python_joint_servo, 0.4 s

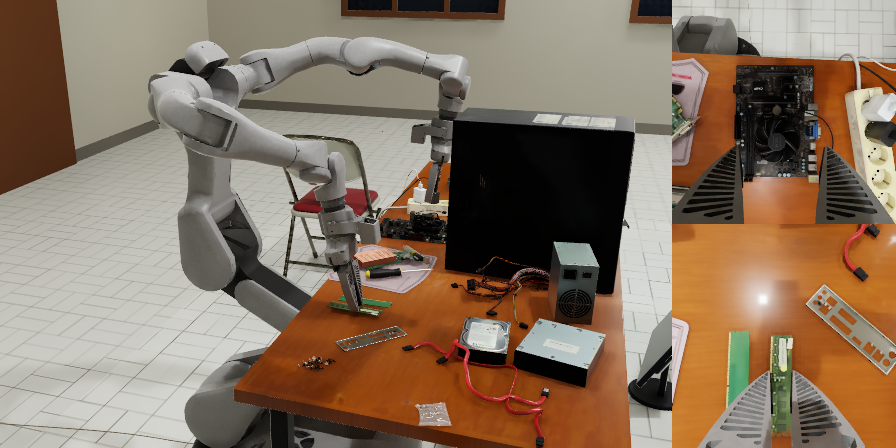R joints 15 -55 -121 -121 150 -16 -62, 461 -158 26, 23 -1 -97, 1 -100 2, 25. L joints -27 25 164 -38 73 -79 47, 497 447 125, -14 -1 -99, -6 100 0, 102. Camera 970 -1662 807, -33 88 -34, 94 35 0
right.servo_j([0.254, -0.954, -2.110, -2.120, 2.609, -0.275, -1.085])
right.gripper.move(0.025)
left.servo_j([-0.470, 0.444, 2.858, -0.662, 1.279, -1.386, 0.814])
left.gripper.move(0.102)

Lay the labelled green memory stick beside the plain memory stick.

right.servo_j([0.289, -0.925, -2.162, -2.119, 2.610, -0.230, -1.051])
right.gripper.move(0.022)
left.gripper.move(0.103)
